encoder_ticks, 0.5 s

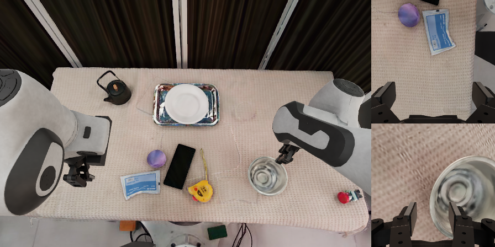R joints 1 9 -8 -137 8 132 58, 432 -285 95, -24 12 -96, -86 43 27, 37. L joints 0 -40 1 -153 0 112 44, 330 254 311, -1 -1 -100, -100 -3 1, 85. Camera 206 21 881, 37 3 -93, 7 -100 0
2063,2153,1958,485,2145,3547,2713,37,2054,1588,2057,309,2046,3321,2549,85

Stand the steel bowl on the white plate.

2063,2198,1968,470,2163,3606,2702,37,2054,1588,2057,309,2046,3321,2549,85
